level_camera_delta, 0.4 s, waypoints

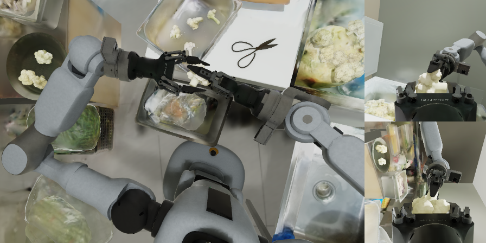R -37 588 136, -89 8 44, -8 -100 3, 73. L -6 586 122, 98 9 -16, -14 -21 -97, 67. Camera 1019, -11 99 2, 99 11 0

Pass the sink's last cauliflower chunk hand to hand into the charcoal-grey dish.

R499501500500500500489 L500501501500499500488
